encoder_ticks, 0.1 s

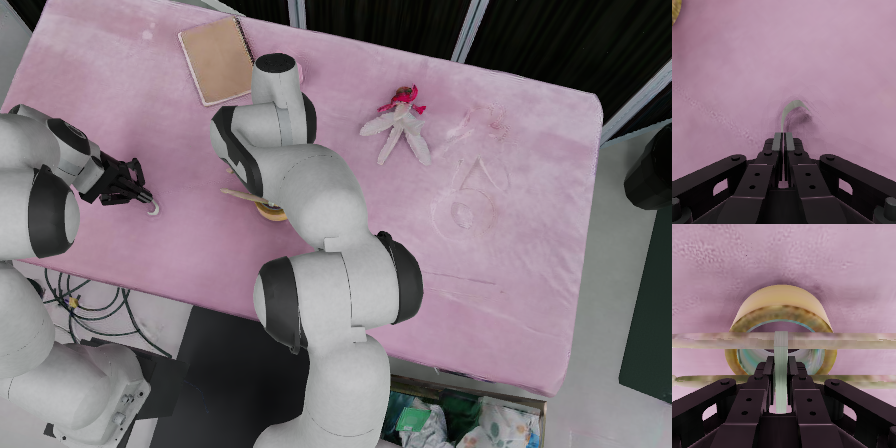R joints 7 33 22 -104 -4 116 -18, 494 32 89, -34 -2 -94, 5 -100 0, 9. L joints -10 21 32 -140 -55 126 146, 395 319 29, -2 -56 -83, -84 46 -29, 2. Camera 103 -225 1355, 26 8 -96, 29 -96 0
2128,2422,2296,869,2003,3367,1845,9,1929,2285,2411,451,1417,3481,3709,2

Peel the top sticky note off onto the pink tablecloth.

2128,2422,2296,870,2003,3367,1845,3,1929,2285,2411,451,1416,3481,3709,2
